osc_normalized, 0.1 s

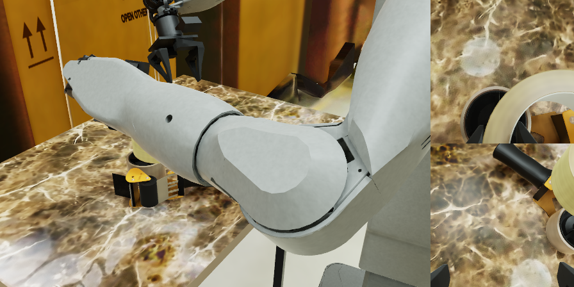R 536 40 188, -52 40 -76, 50 86 11, 75. L 544 213 144, 6 -69 -72, -100 -8 -1, 23. Camera 53 883 569, 37 -78 -50, -90 -43 -1

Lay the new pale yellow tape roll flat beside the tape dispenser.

[-0.011, 0.055, -0.009, -0.007, -0.024, 0.058, -0.70, 0.021, 0.078, -0.003, 0.003, -0.001, 0.031, 1.00]
